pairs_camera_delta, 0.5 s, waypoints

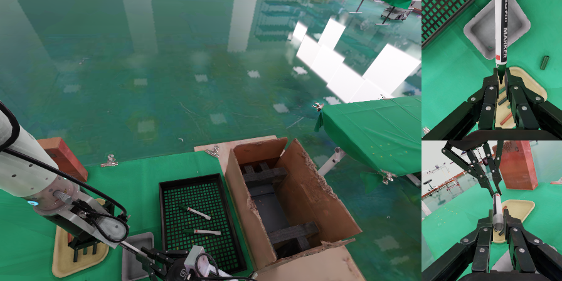R -175 294 482, -91 -30 28, 38 -35 86, 13. L -274 259 507, 0 68 73, -42 67 -62, 9. Camera 778, 7 -65 -75

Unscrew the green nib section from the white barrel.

R: position x=+0 y=+1 z=+1 rotation rx=+46.0 ry=+15.3 rz=-14.3 grip=-13 | L: position x=-11 y=-4 z=+4 rotation rx=-0.1 ry=+0.2 rz=+0.0 grip=-9
